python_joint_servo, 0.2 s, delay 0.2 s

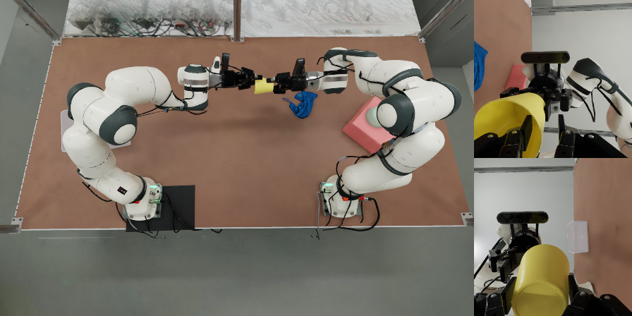R joints 5 12 11 -133 99 101 -56, 452 -124 291, -3 100 -4, -1 -4 -100, 63. L joints -34 19 -9 -114 -114 126 48, 453 -83 328, 1 -99 -10, 0 -10 99, 35. Camera -165 30 1238, 27 -1 -96, -1 -100 0
right.servo_j([0.083, 0.213, 0.193, -2.329, 1.731, 1.756, -0.976])
right.gripper.move(0.063)
left.servo_j([-0.590, 0.330, -0.155, -1.988, -1.997, 2.195, 0.832])
left.gripper.move(0.035)

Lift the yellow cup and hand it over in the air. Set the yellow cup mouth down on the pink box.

right.servo_j([0.082, 0.217, 0.192, -2.326, 1.737, 1.759, -0.988])
right.gripper.move(0.023)
left.servo_j([-0.588, 0.328, -0.155, -1.996, -1.999, 2.191, 0.837])
left.gripper.move(0.034)
